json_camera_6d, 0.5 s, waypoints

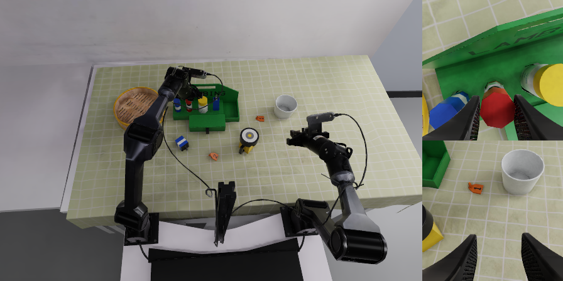R 317 -30 935, -15 -31 94, 98 -17 10, 37. L -99 -183 1092, 8 16 98, 97 22 -11, 28. Camera 991, 0 -48 -88
{"right": {"position": [0.317, -0.030, 0.935], "rotation": [-0.131, -0.935, -0.330, 0.979, -0.174, 0.103], "gripper": 0.037}, "left": {"position": [-0.099, -0.183, 1.092], "rotation": [0.230, -0.963, 0.139, 0.970, 0.215, -0.114], "gripper": 0.028}}

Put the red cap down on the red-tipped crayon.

{"right": {"position": [0.317, -0.031, 0.935], "rotation": [-0.131, -0.935, -0.330, 0.980, -0.173, 0.101], "gripper": 0.037}, "left": {"position": [-0.099, -0.179, 1.104], "rotation": [0.226, -0.965, 0.136, 0.971, 0.212, -0.111], "gripper": 0.000}}
